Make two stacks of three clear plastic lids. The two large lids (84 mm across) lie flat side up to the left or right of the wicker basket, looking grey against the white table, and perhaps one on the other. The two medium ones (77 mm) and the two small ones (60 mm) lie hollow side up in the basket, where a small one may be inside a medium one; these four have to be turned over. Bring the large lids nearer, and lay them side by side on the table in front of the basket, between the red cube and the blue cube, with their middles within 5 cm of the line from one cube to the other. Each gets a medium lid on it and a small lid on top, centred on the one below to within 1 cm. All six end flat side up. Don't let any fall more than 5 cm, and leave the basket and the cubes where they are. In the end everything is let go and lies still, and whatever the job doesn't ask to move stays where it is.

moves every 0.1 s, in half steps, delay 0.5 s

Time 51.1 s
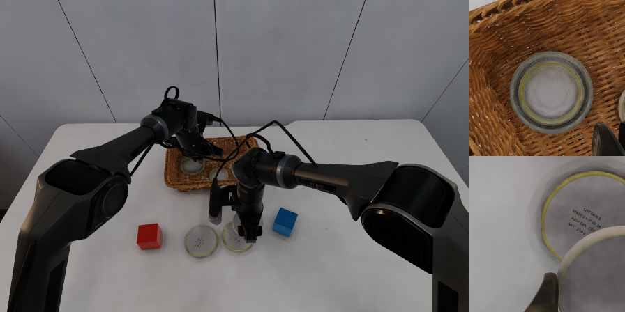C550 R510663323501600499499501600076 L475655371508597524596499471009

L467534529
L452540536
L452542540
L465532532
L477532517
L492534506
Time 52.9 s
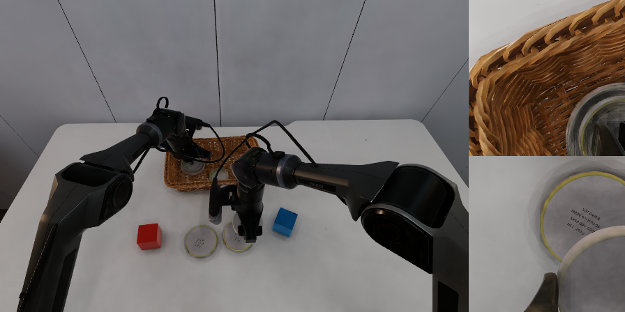C550 R510663323501600499499501600076 L466669381507597525596500471009

L515476481
L527470475
L533466471
L527476475
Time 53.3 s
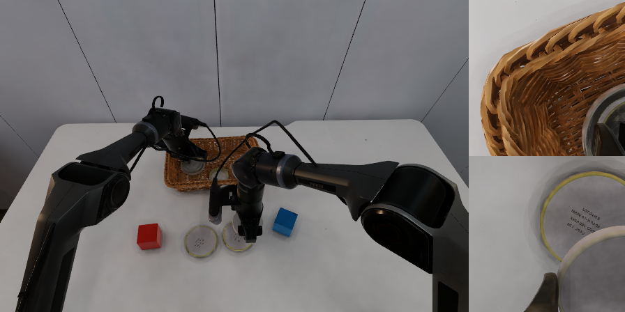C550 R510663323501600499499501600076 L463669382507597525596500471009

L521482475
L513486477
L511484476
L511484478
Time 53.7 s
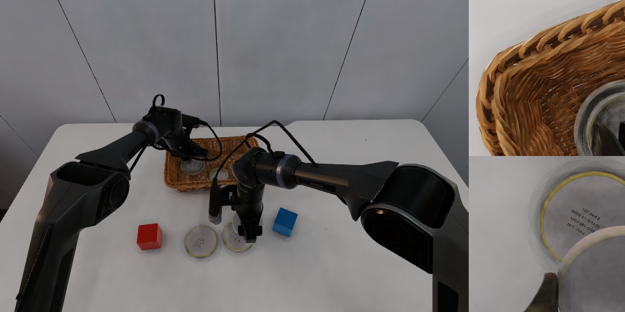C550 R510663323501600499499501600076 L466666380508596526596500471009

L511484478
L511486478
L509486478
L507488480
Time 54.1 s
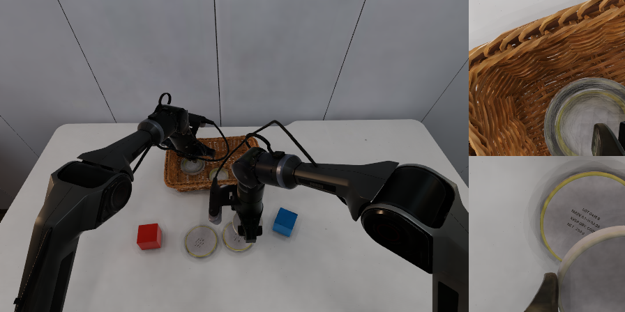C550 R510663323501600499499501600076 L470664379508596525596499471009

L503490484
L499492486
L497494488
L495494488
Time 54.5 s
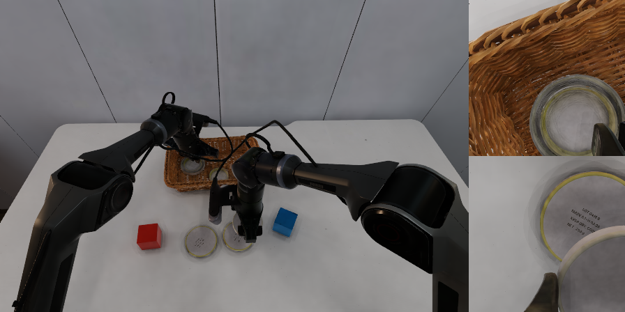C550 R510663323501600499499501600076 L473662377508596525596499471009

L495492488
L497492488
L496494492
L498498494
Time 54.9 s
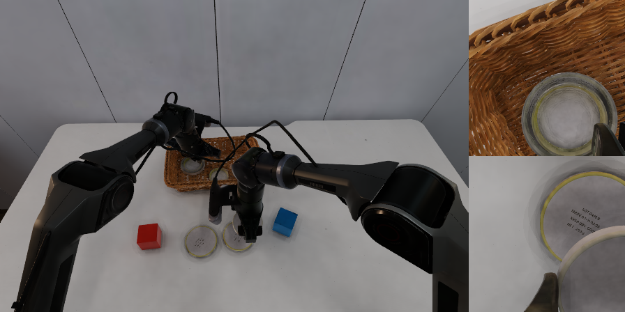C550 R510663323501600499499501600076 L474662377508596525596499471009

L498500496
hold
hold
hold
hold
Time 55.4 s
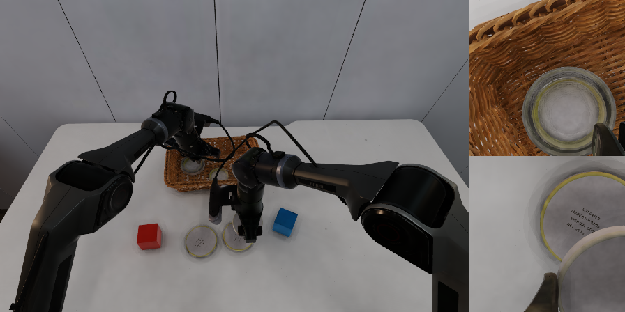C550 R510663323501600499499501600076 L473661375508597524596499471009

L477508515
L461514526
L451516532
L461518524
L479530513
L494536508
L504540506
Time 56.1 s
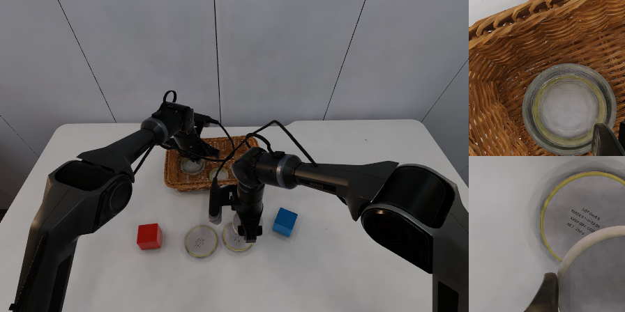C550 R510663323501600499499501600076 L472661376507597524596500471009

L504536508
L504534508
L504532506
L504532506
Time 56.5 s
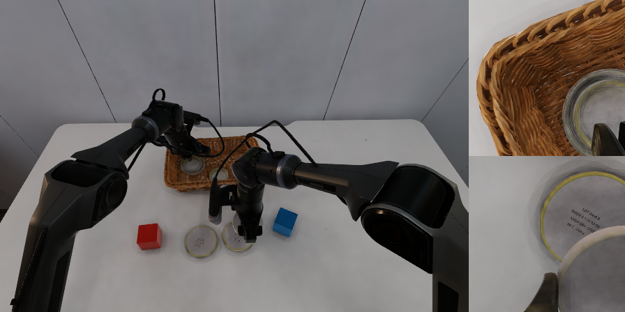C550 R510663323501600499499501600076 L466663379506597523596500472009

L502534504
L502534504
L502528504
L502522504
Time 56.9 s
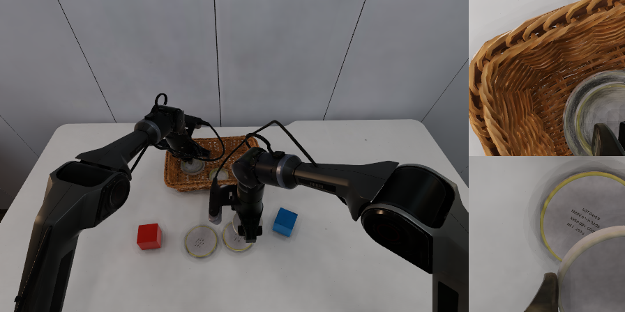C550 R510663323501600499499501600076 L466667379507597524596500472009

L502518504
L502516504
L502512504
L500508502
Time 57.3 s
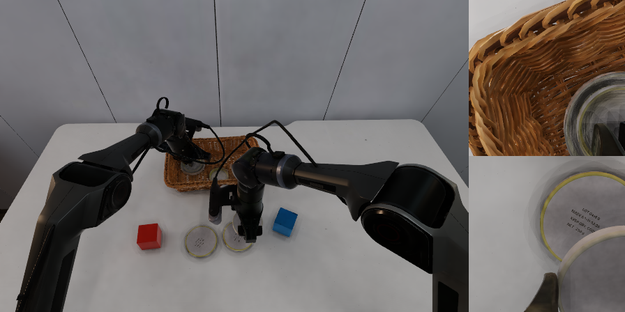C550 R510663323501600499499501600076 L466669379507597523596500472009

hold
hold
hold
hold
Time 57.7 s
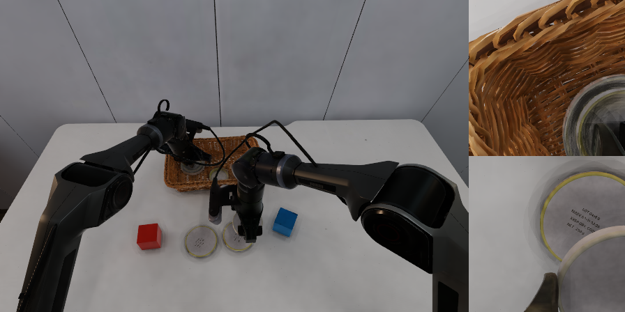C550 R510663323501600499499501600076 L466671379507597524596500471009

L500498500
L498496500
L496496502
L494496502
L488496503
L482496505
L478496507
L474496509
L480496507
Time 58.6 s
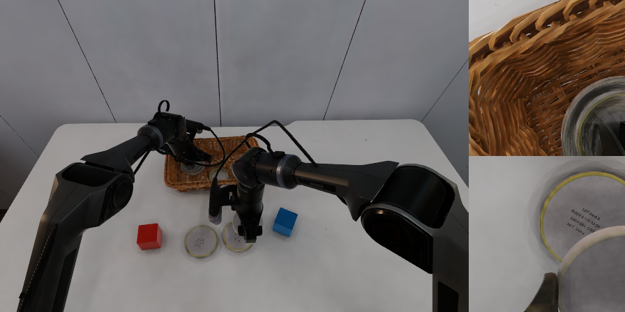C550 R510663323501600499499501600076 L467671379508597524596499471009

L488496503
L494484500
L498472496
L515464487
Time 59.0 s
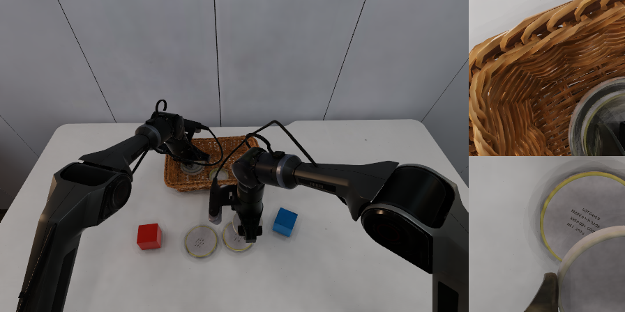C550 R510663323501600499499501600076 L464671380508597524596499471009

L527458481
L533452481
L527460483
L523466483
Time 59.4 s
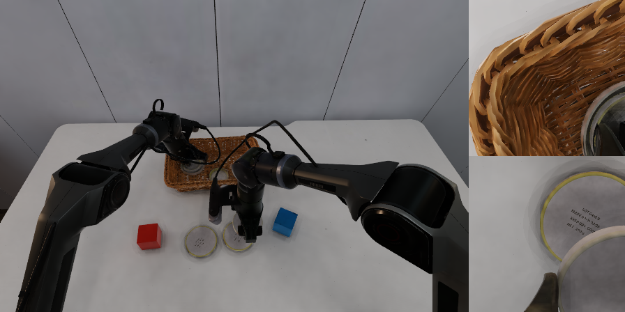C550 R510663323501600499499501600076 L464671381508597524596499471009

L517470483
L515470483
L515470485
L513472487
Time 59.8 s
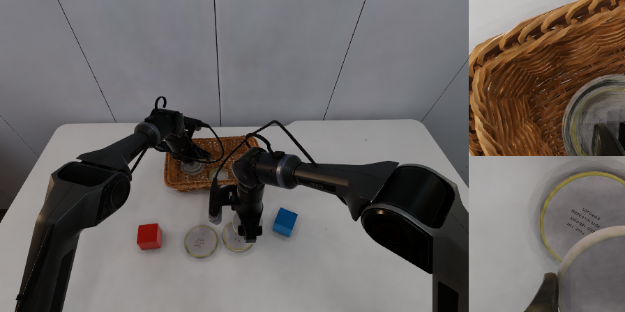C550 R510663323501600499499501600076 L468667379509597524596498471009

L513472487
L513472487
L511472486
L507476488
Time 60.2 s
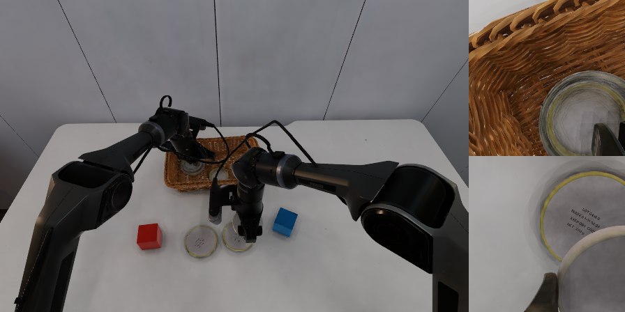C550 R510663323501600499499501600076 L471666377509597524596498471009

L500478492
L498480494
L496480494
L498480494
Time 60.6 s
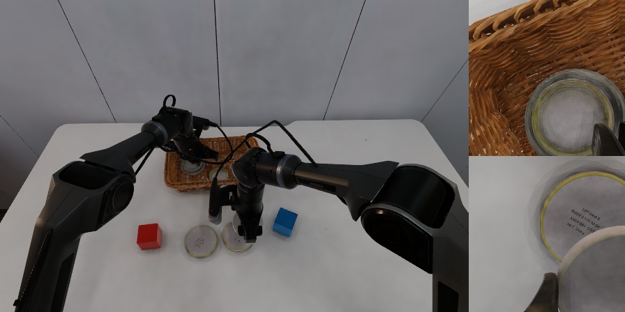C550 R510663323501600499499501600076 L473664376509597524596498471009

L498482496
L500490498
L500496498
hold
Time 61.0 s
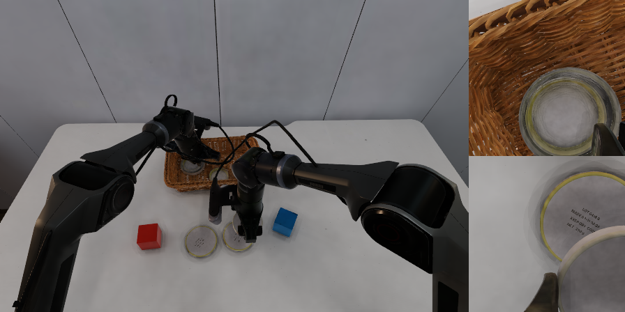C550 R510663323501600499499501600076 L473664376508597524596499471009

hold
hold
R484520493 L502508504
R472536489 L502514506
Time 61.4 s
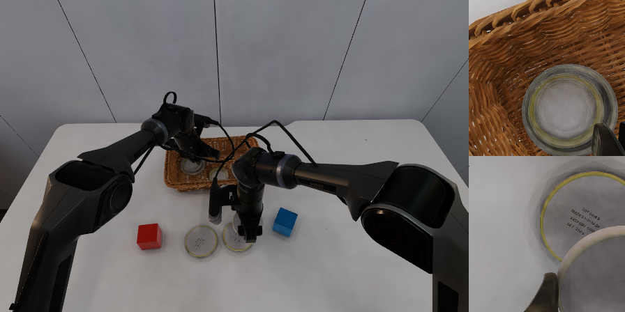C550 R510663323501600499499501600076 L473662375508597524596499471009

R465544486 L504518508
R466538489 L504522508
R476532495 L504530508
R486526499 L504532508
R492524502 L504532510
R496518500 L504526510
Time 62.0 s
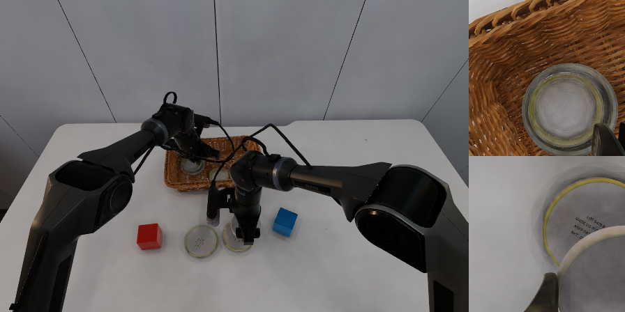C550 R508667322501600498500502600076 L473662375508597524596499471009

R496514500 L504524510
R498514498 L504526508
R500518498 L502530506
R500518498 L502534506
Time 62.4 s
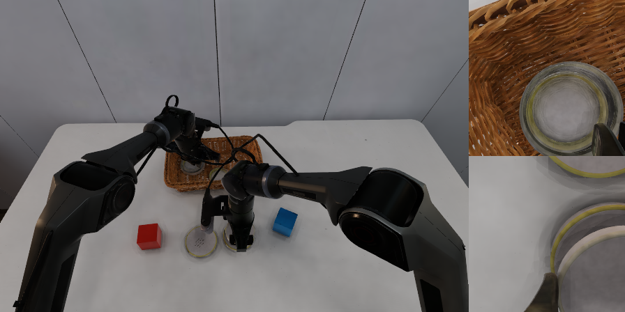C550 R506671321501600498500502600076 L473665375507597522596499471009

R500516496 L502532504
R502512496 L502524504
R502510496 L502518504
R502508496 L502516504
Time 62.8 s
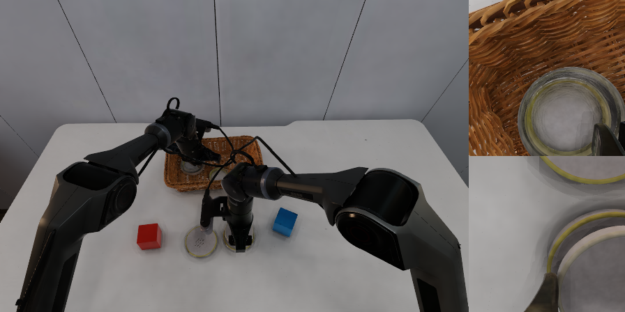C550 R505673322501600499500501600076 L473667376508597523596499471009

R502508494 L502514504
R502508494 L502514504
R504508494 L500512504
R502506496 L500508502
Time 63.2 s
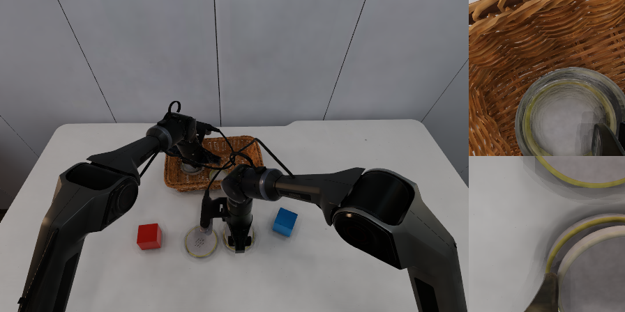C550 R505674322500600499500501600076 L473669376507597523596499472009

R500502496 L500504502
hold
hold
hold
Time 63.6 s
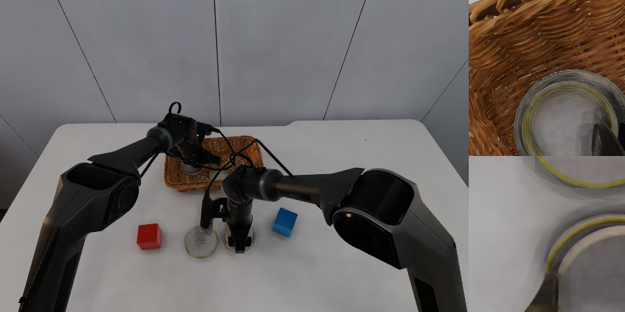C550 R505674322501600499500501600076 L473671376508597524596499471009

hold
R500500500500500500518 L500498502502500500490
R500500500500500500518 L500500500502500500490
R500500500500500500512
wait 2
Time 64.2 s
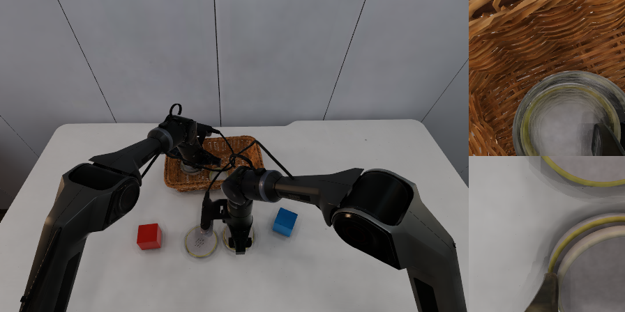C550 R505675321501600499499501600076 L473671376508597524596499471009

hold
R502474502 L500480498
R502448502 L498462496
R504414492496504508500 L498428494498500500498
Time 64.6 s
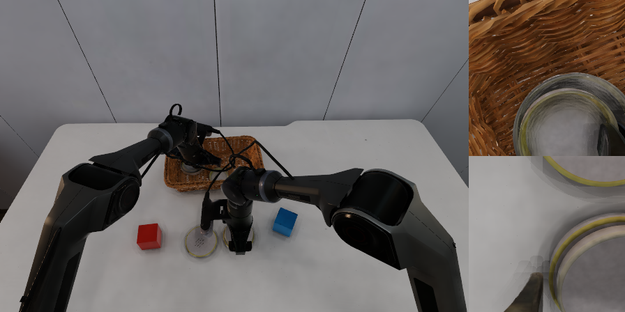C550 R505675321501600499499501600092 L473671376508597524596500471002

R505384484489506518500 L500396494
R503374474485508529500 L521372479497500488498
R506380462478510535500 L542362464497500476498
R510392456476510539490 L564368445494500464498
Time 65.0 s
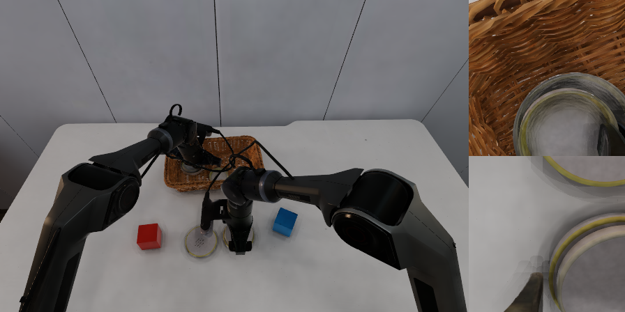C550 R505674321501600499499501600092 L473671376508597525596500471002

R508396454478508541490 L577378429492502458498
R504396454480506545494 L578390415490504456498
R500396458484506545500 L576394411490504456498
R498394460486506547500 L574392411490504456498
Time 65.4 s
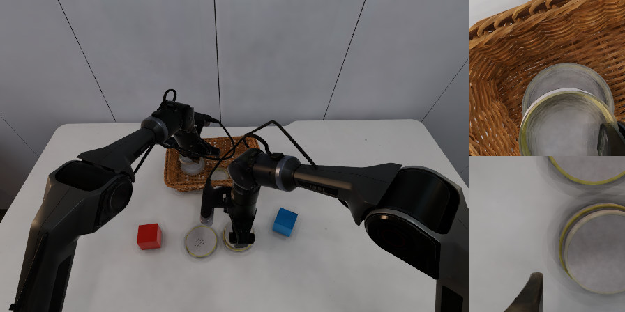C550 R505655318489599494502506600092 L475654374511597523596496473002

R498394462490506548500 L570390413492502454498
R500392462492506548500 L566386409492502454498
R500392462494504548500 L562386409492502452498
R500390464498504550500 L558382408494502452498
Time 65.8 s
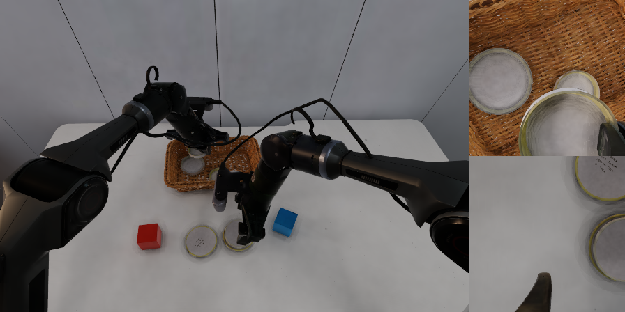C550 R506640312466593485505518598083 L486637363532592520593473475002

R501390466500504550500 L552382408494502452498
R503390468504506550500 L546382406494500452498
R505390468504506550500 L542380406494500452498
R507390468508504548500 L536380403494500450498
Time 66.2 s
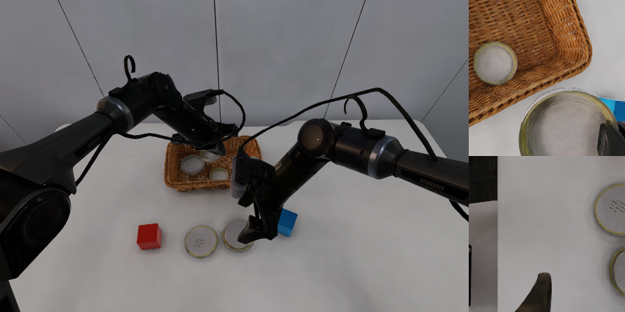C550 R505624307444581484505523597083 L497620348553583515584450478002

R509390470510504548500 L530380403494500450498
R511392470512506549500 L522380401494498448498
R513392471512506549500 L516382399492498448498
R517394471514506549500 L508384398492498448498
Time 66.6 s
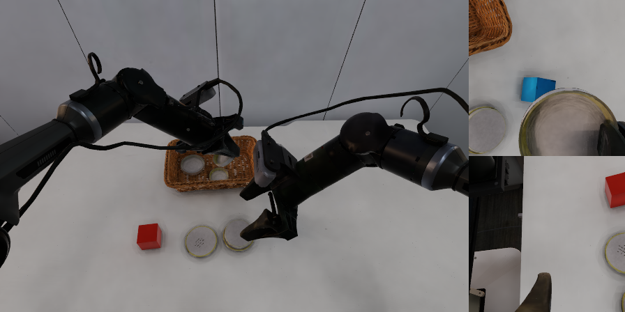C550 R506608302424564488503522597083 L504603333572568512569430482002

R519394471516508547500 L500386400492498448498
R523398469518508547500 L492392404492498448498
R525400469520508545500 L486398405490498448498
R525410471520508541500 L482410417490498452498
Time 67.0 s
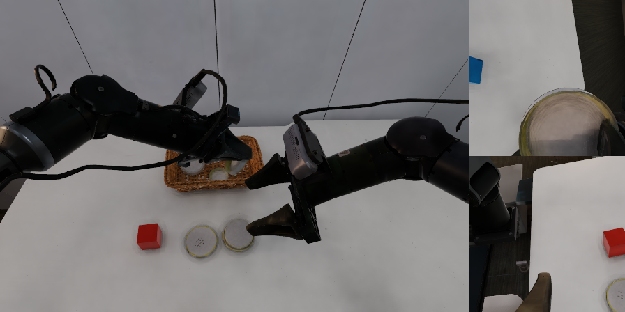C550 R507593298411544495503517598083 L508586316587547511549413488002

R525418473518508537500 L477420425492498456498
R523432477517506531500 L479434441496498462498
R521442479513504527500 L480446451497498468498
R513460485509502518500 L487462471499498480498
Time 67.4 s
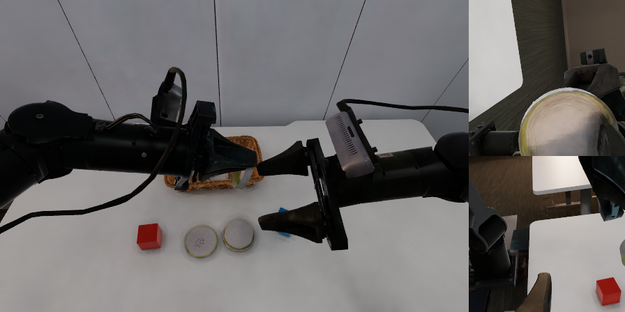C550 R511578295403523504506510599083 L507570300597523511524403495002

R507472488505500512500 L493474484501500488498
R504482492504498508500 L498482494502500494498
R504484492504498506500 L498484494502502494498
R504484494504498506500 L498484494502502494498
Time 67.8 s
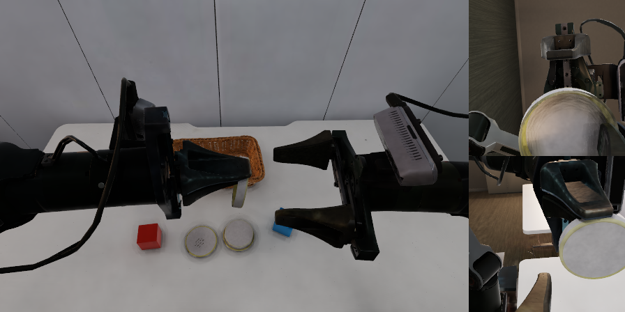C550 R514569292401507510510503599083 L504561290599504513504400501002

R502484492504498506500 L500484494502502494498
R502488494 L500488494
R502492496 L500490494
R502496498 L500494494
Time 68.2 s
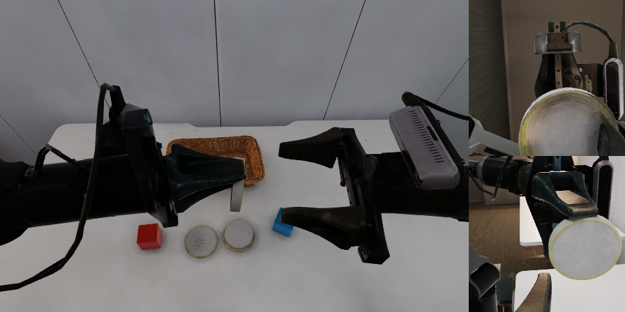C550 R514567292401503511511502599083 L503560289599501515501400502002

L500496496
L500498496
hold
hold
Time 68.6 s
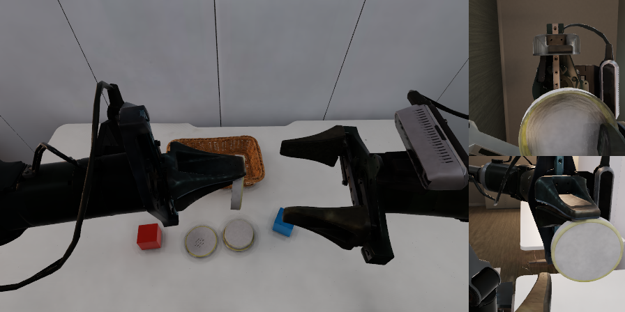C550 R515565291401501510510501599083 L503558289599499515498400502002

hold
hold
R478500493
R460502488500500502500
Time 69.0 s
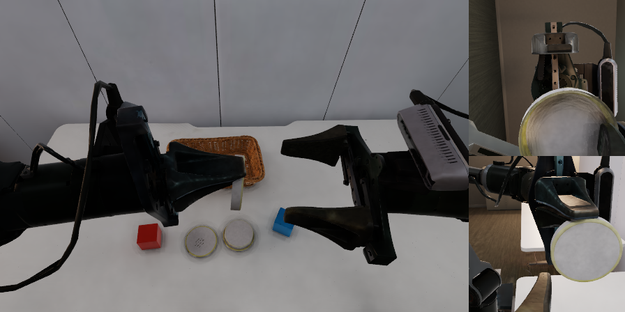C550 R515565291400501510510501600083 L503558288599498514498400501002

R454502488
R460504496
R466506505
R470508509498502500500
R473508513
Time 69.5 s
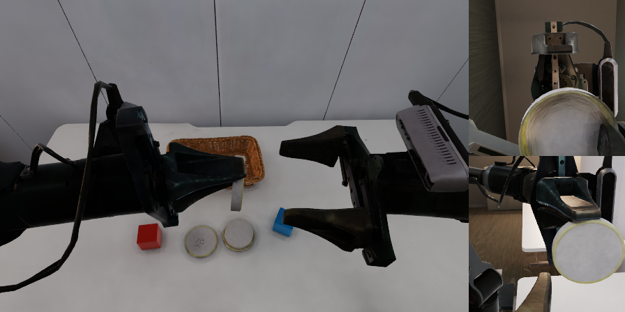C550 R512565289400500508508500600083 L503558288599498514498400501002

R477506513
R479504511
R479502511
R478500509
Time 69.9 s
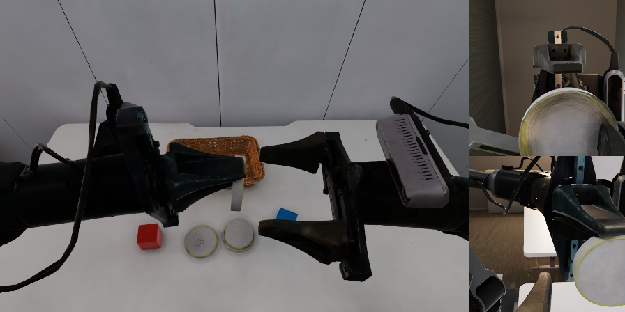C550 R507564287400499509509499600083 L503558288599498514498400501002

R480496509
R484496509
R490496510
R494498508
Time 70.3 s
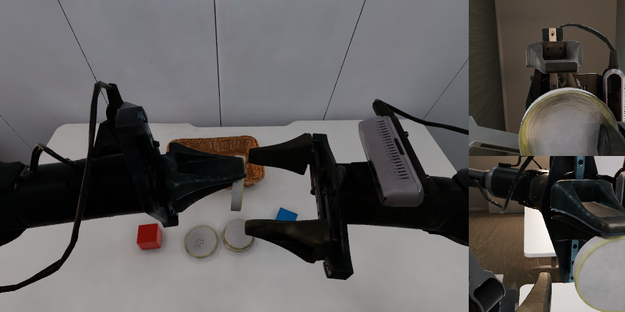C550 R504566288400499509509500600083 L503558288599498514498400501002

R494498508
R494498508
R494498508
R496498506
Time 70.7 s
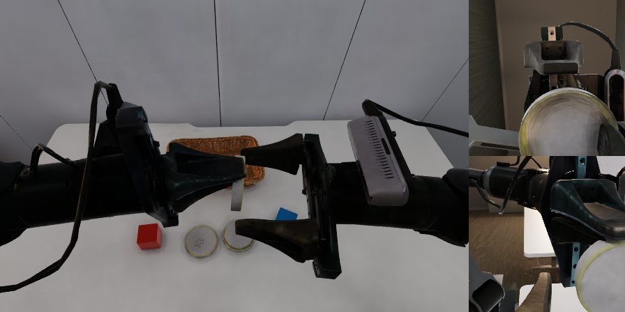C550 R502566288400499509509501600083 L503558288599498514498400501002

R498498504
hold
hold
hold
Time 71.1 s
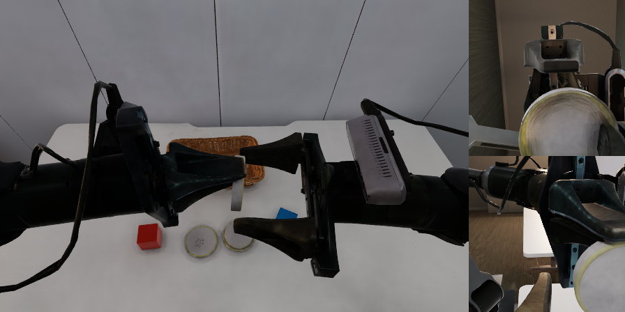C550 R502566289400499509509500600083 L503558288599498514498400501002

R500500500498500500467
R500500500498500500467
R500500500500500500480
R500502500500500500492
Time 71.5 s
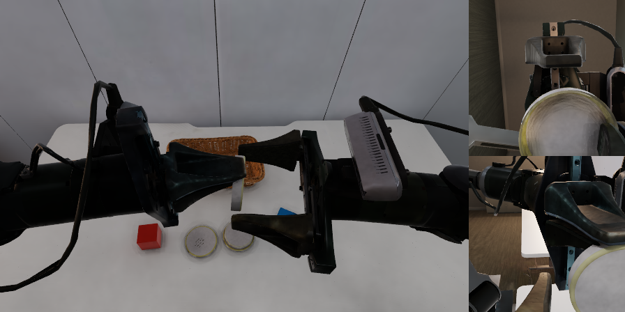C550 R502565289400499510510500600083 L503558288599498514498400501002

R500502500500500500492
R500502500500500500492
hold
hold
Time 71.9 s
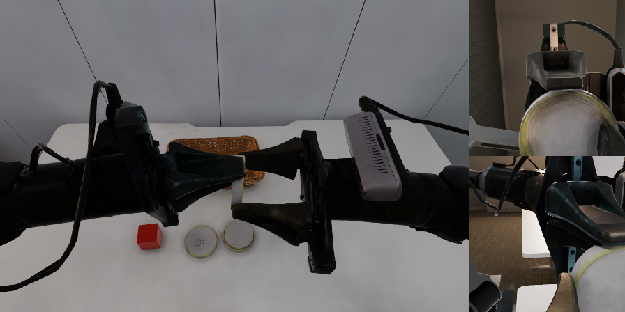C550 R501565289400499509509500600059 L503558288599498514498400501002

hold
hold
L500500500500500500514
L500500500500500500513
L500500500500500500509
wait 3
R512512501498498494490 L486500501
R524522501499496488490 L472502503
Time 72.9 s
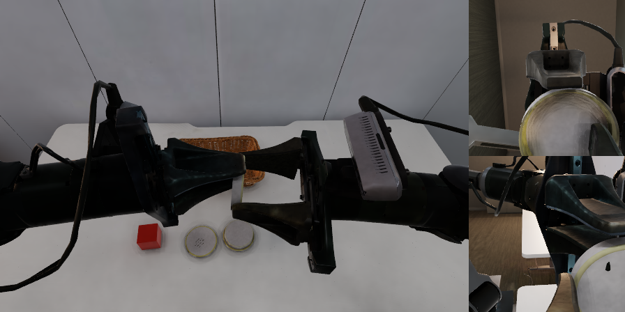C550 R501565289400499510510500600059 L503558288599498514498400501013

R512548505495490476490 L464500508502494500500
R494570506493486466490 L461500512502490502500
R480580509492484460490 L469504517500488502500
R477584517490486458490 L477506517500488502500
R483560511493488468490 L487510513498490502500
R485560511493490470490 L491510512498490502500
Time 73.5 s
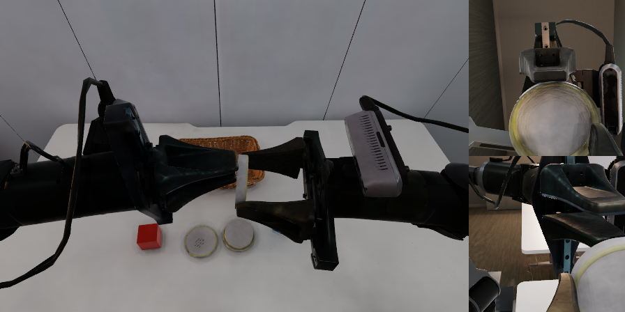C550 R503568290400504509509501600058 L500556289599497515497400499013

R485566511495488466490 L491510516498488502500
R488556509495490472490 L493510518498490504500
R491562512495490468490 L495512516498492504500
R493568514495490466490 L495512512496494504500
